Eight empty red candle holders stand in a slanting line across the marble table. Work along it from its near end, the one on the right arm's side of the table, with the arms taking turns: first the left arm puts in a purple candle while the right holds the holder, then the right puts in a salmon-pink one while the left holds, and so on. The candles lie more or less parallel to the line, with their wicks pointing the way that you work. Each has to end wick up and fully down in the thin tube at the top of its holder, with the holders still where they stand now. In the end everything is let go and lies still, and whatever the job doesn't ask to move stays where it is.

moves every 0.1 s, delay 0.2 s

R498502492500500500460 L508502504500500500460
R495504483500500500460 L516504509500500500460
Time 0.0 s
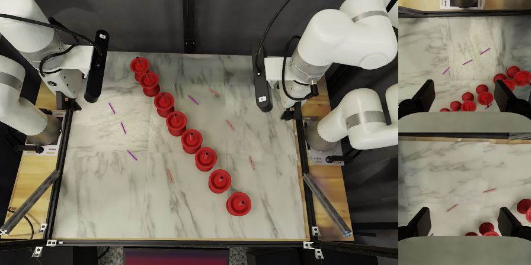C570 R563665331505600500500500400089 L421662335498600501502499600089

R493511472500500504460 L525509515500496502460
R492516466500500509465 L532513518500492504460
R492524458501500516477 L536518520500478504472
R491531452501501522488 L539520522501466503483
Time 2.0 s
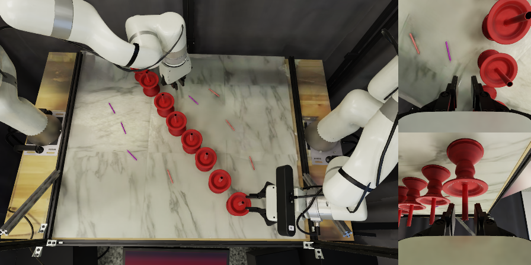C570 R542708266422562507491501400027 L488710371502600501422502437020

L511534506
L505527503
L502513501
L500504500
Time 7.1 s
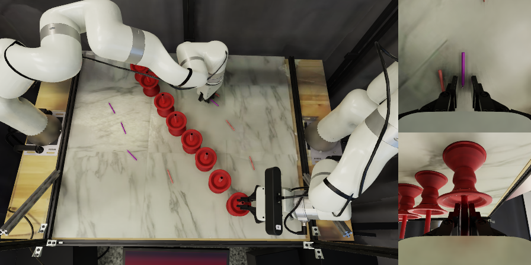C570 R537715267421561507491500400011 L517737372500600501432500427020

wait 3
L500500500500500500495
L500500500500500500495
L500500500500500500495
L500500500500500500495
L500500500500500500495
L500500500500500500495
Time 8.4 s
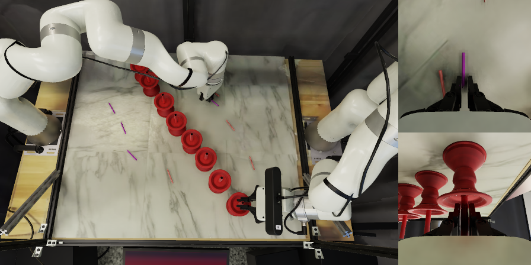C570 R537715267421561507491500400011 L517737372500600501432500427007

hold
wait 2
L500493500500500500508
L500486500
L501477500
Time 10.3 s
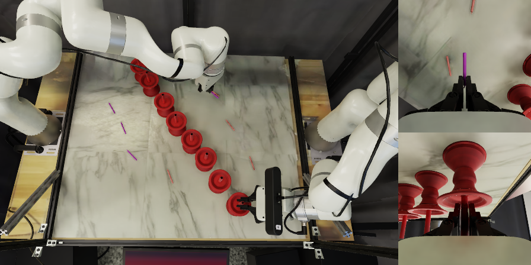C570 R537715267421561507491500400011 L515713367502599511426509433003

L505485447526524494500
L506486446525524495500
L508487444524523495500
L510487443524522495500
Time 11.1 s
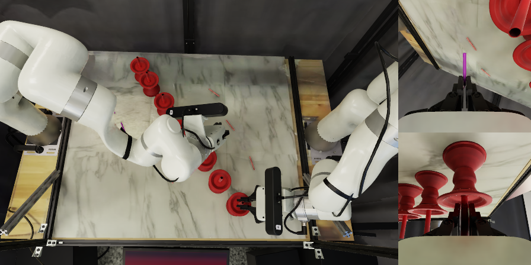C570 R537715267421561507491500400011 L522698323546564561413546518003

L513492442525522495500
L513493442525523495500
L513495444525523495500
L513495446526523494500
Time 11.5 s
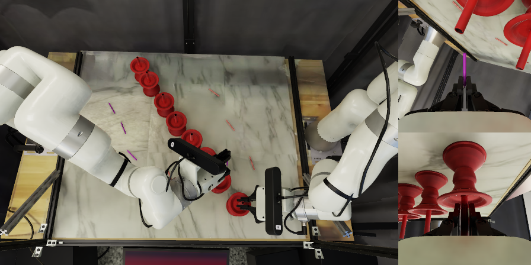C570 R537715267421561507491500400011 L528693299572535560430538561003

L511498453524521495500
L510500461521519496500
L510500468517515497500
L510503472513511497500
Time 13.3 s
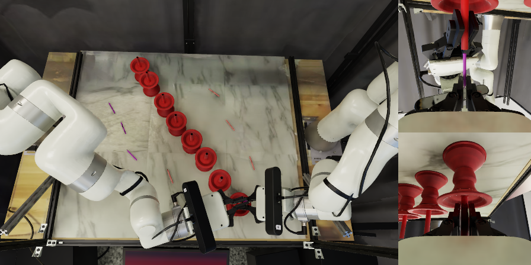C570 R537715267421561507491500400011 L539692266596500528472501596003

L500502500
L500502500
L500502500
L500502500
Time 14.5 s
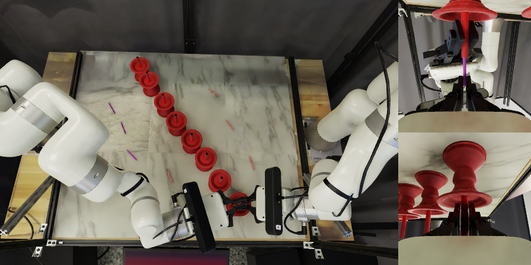C570 R537715267421561507491500400011 L539694266596500528472501596003

L500502500
L500506500
L500510500
L500512500
L500511500
L500510500
L500507500
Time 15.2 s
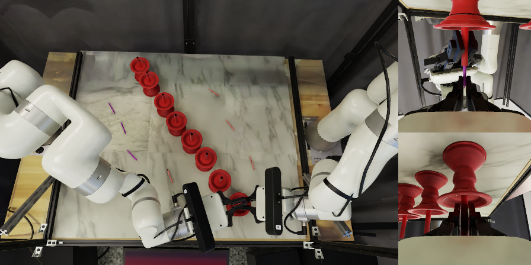C570 R537715267421561507491500400011 L539698266596500528472501596003

L500505500
L500503500500500500516
L500502500500500500516
L500501500501500500512
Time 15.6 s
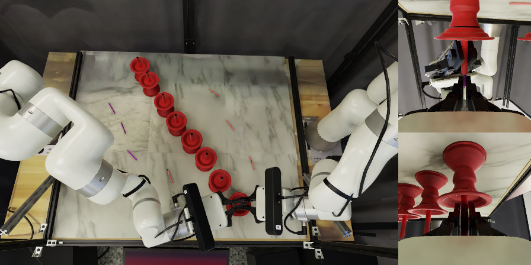C570 R537715267421561507491500400011 L539701266596500528472501596005

hold
hold
hold
R500499500500500500508 L495500498
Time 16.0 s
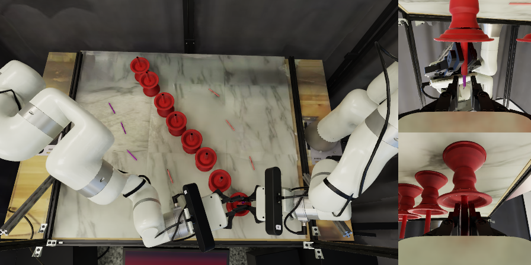C570 R537715267421561507491500400011 L539701266596500529471500596018

R500499500500500500508 L490500496
R507494499500500500507 L482501496499500501500
R514489498 L477501498
R521479504499500500500 L473503505498499508500
R525472512497501500500 L471506513496498515500
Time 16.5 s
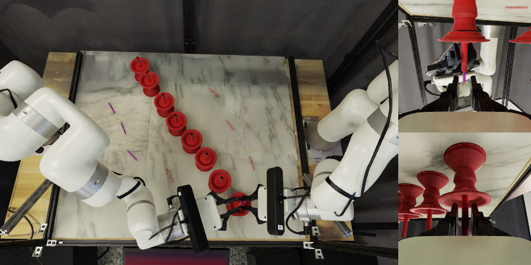C570 R539714267422562508490500400018 L534701264596500529471501596018

R522473526490512494500 L475502520494498515500
R518478537485522486500 L478505525494498515500
R512485539482526483500 L481508528495497515500
R507491539481528482500 L484508528495497516500
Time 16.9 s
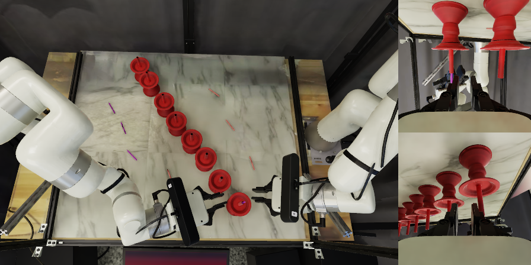C570 R548705275428569512477493403019 L523705270593521530469501595018

R504501540482529481500 L492508524495498513500
R503507539483529481500 L498506521496498510500
R503515537483529481500 L503507515498499506500
R501519534483530481500 L508505510
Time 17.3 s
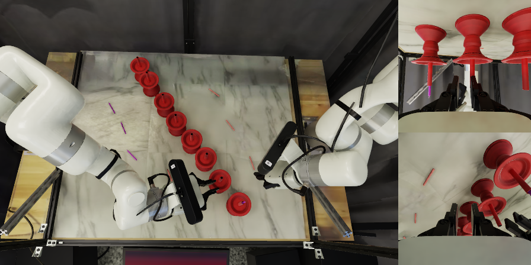C570 R552704291457589514436481426019 L518709280585543531466501594018

R501529533486529480500 L505504505
R501536532488528479500 L501502502
R501541525494517485500
R500541518500506493500
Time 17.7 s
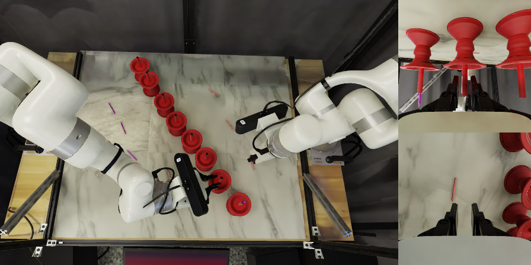C570 R553711303485599504409488460019 L520711284583546531465501594018

R502534510501501497500
R503527505
R502514502
R503505501
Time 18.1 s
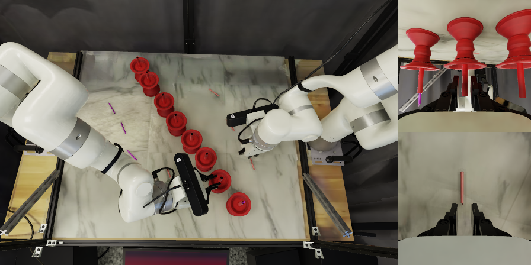C570 R553728311499600501403499474019 L520711284583546531465501594018

hold
hold
R500503498500501500495 L503502502
R501507496500501500495 L507505503
R502511496 L509507504
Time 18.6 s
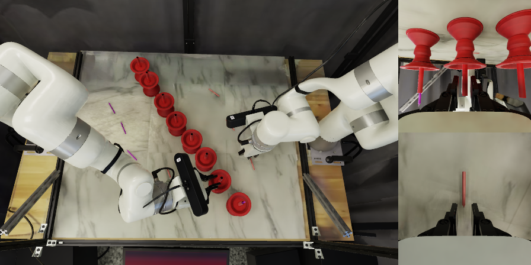C570 R554731312500600501403500475018 L520711284583546531465501594018

R502512497 L510507504
R502510498 L508505503
R502508499 L507504502
R501506500 L504503501500500501495
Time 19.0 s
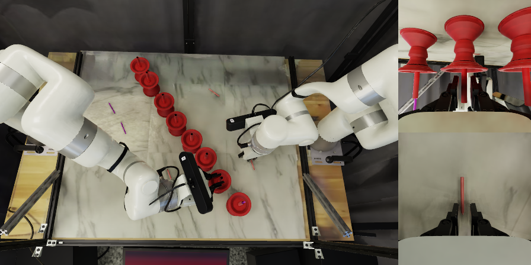C570 R554734310499600501403499475015 L523713285583546531465501594018

R501504500 L503502501500500501495
L502501500500500500495
L501501500500500500495
L500501500500500500495
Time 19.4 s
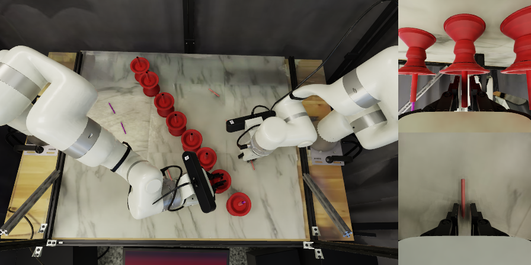C570 R554736310500600501403500475015 L525714286583546531465500594014

hold
hold
hold
hold
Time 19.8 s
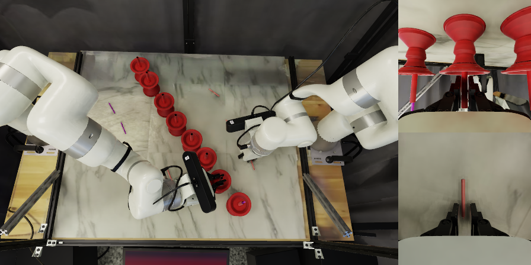C570 R554737310500600501403500475015 L525714286583546531465500594011

R500501500
hold
R500502500
R500502500
R501502500
R500500500
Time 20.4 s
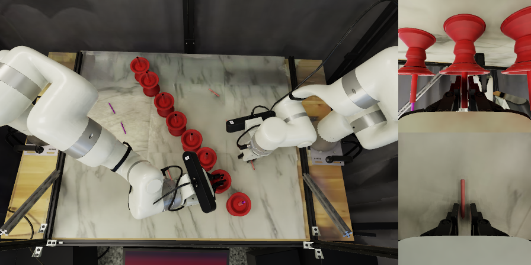C570 R554737310500600501403500475015 L525714286583546531465500594011

hold
hold
hold
hold
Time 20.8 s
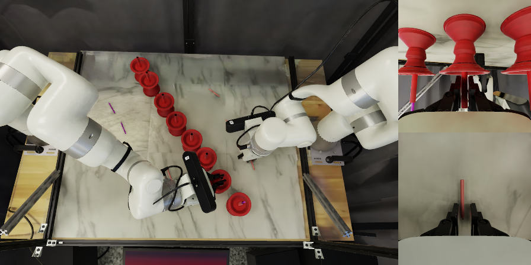C570 R554737310500600501403500475015 L525714286583546531465500594011

hold
R500501500
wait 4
R501501500500500500495
R500500500500500500495
R501500500500500500495
R501500500500500500495
R500500500500500500495
R500499500500500500495
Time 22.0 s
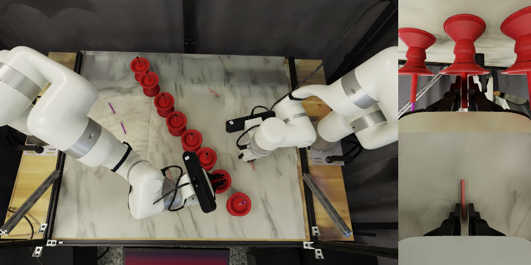C570 R554737310500600501403500475008 L525714286583546531465500594011

hold
hold
hold
R500493500500500500508
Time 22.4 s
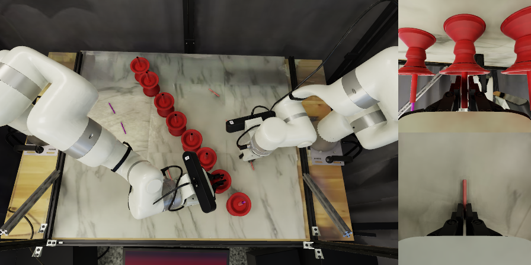C570 R554737310500600501403500475004 L525714286583546531465500594011

R500486500
R498478500
R498474500
R497473499
R497475499
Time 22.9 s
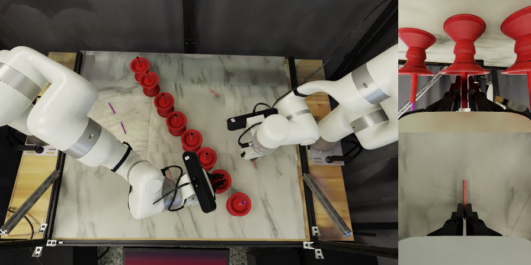C570 R555731310501600501403501475004 L525714286583546531465500594011

R497485499
R498495500
hold
hold
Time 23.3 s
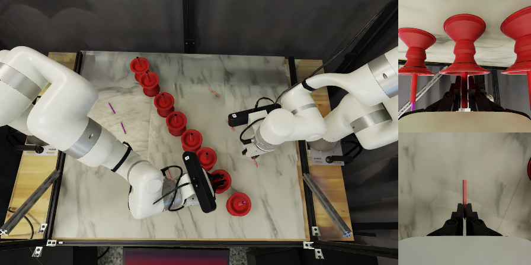C570 R554723310500600501403500475004 L525714286583546531465500594011

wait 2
R497490498502497504500
R494482495504494507500
R489479491510488516500
R487480489515483523500
R489482487515480523500
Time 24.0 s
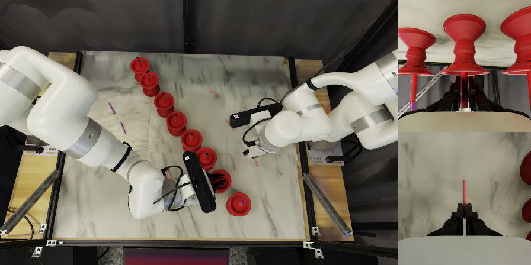C570 R552718309490599507405493468004 L525714286583546531465500594011

R488483487515480522500
R486482486515481523500
R485481485515481523500
R485482484515481522500
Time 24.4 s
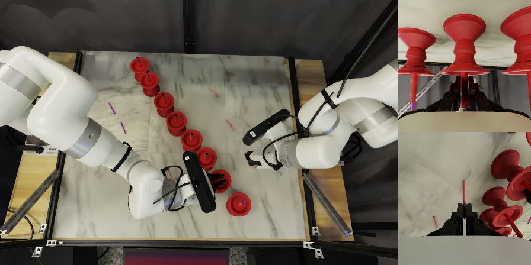C570 R545710304453586521425474440004 L525714286583546531465500594011

R484481483515481523500
R484482483516481523500
R484484483516481523500
R484486484516481523500
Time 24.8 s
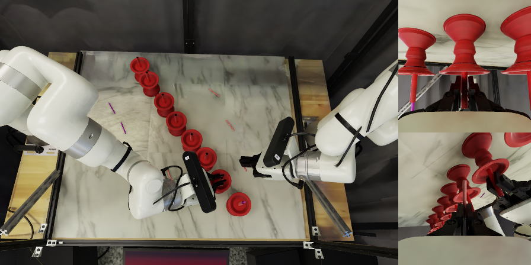C570 R538701297421557520457469415004 L525714286583546531465500594011

R484488485517481523500
R487492488516483521500
R490496490514485517500
R490499492511488514500
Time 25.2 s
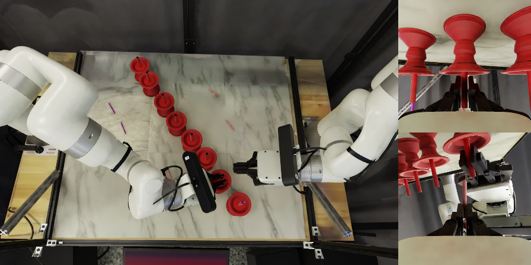C570 R530693290402521504492483402004 L525714286583546531465500594011

R488499494509491512500
R488504495506494506500
R488506496503498502500
R492503497
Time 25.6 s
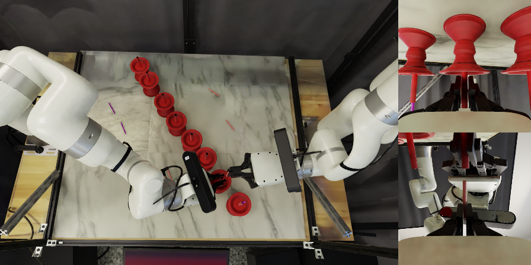C570 R525691287401501489511498401004 L525714286583546531465500594011

R497502499
hold
hold
hold
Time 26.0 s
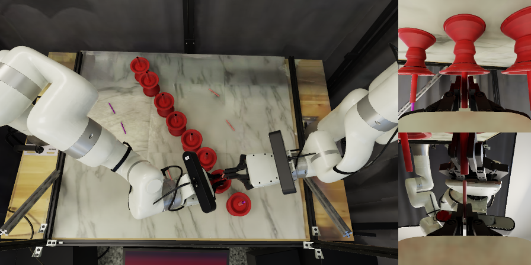C570 R522692286401500488512500401004 L525714286583546531465500594011

R500500499
R500501499
R500502499
R501503500
R501503500
R500502500
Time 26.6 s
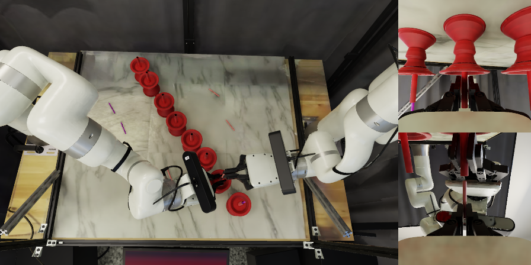C570 R522693286401500488512500401004 L525714286583546531465500594011

R500502500
R500503500
R500503500
R500502499
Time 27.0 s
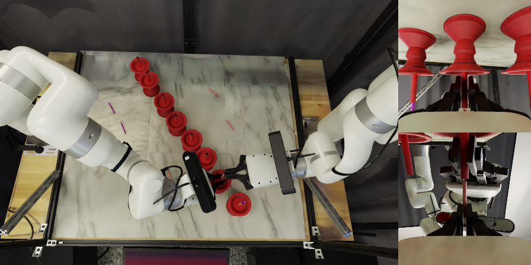C570 R522694286401500488512500401004 L525714286583546531465500594011

hold
hold
hold
hold
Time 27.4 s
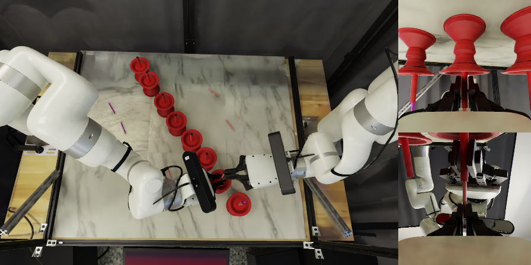C570 R522695286401500488512500401004 L525714286583546531465500594011

R500503500
R500506500
R500510500
R500512500
R500513500
R500511500
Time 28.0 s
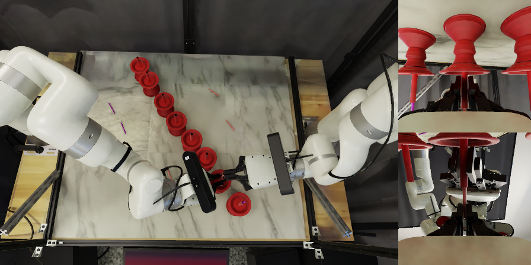C570 R522697286401500488512500401004 L525714286583546531465500594011

R500508500
R500505500
R500503500500500500515
R500501500500500500515
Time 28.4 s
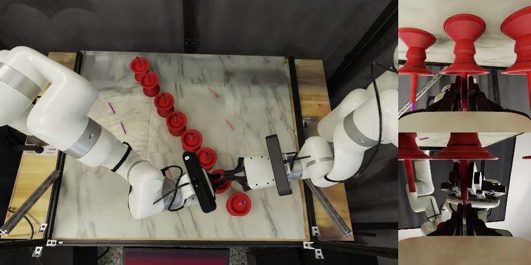C570 R522701286401500488512500401004 L525714286583546531465500594011

R500501500500500500512
hold
hold
hold
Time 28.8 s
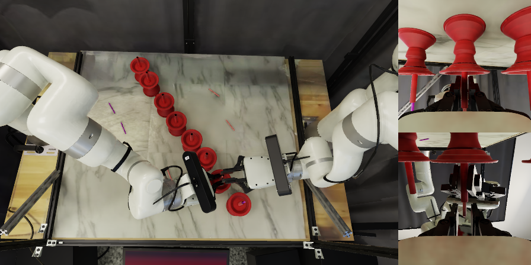C570 R522701286401500488512500401018 L525714286583546531465500594011

hold
R504500500 L500500500500500500509
R508500501 L499500500500500500509
R513500502 L492495497500500500507
R516500503 L486491495
